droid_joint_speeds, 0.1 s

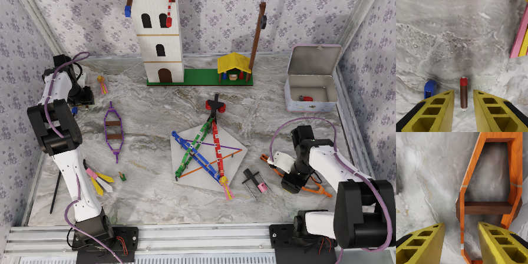R joints 1 74 33 -49 0 -53, 174 -302 15, 0 0 -100, 82 -58 0, 40. L joints 15 139 117 -53 2 9, 509 453 19, 25 3 -97, 13 -99 0, 22. Camera -152 2 953, 49 1 -87, -1 -100 -2

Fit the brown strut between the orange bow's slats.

[0.01, -0.02, 0.01, -0.03, 0.00, 0.01, 0.57, 0.00, -0.02, -0.01, 0.00, 0.00, 0.00, 0.76]
